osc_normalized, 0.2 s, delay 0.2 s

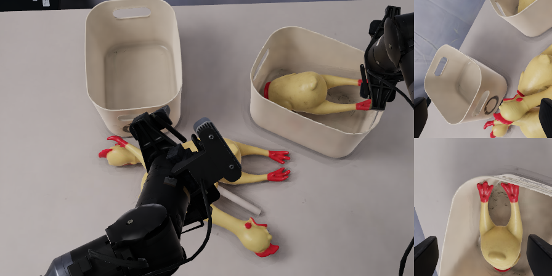R 436 -292 215, 35 -10 -93, -90 22 -37, 76. L 272 37 302, 77 -13 -62, -60 -48 -64, 99. Camera -20 16 971, 41 -2 -91, -5 -100 0

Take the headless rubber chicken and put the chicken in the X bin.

[0.000, 0.000, 0.000, 0.000, 0.000, 0.000, -0.54, 0.000, 0.000, 0.000, 0.000, 0.000, 0.000, -1.00]
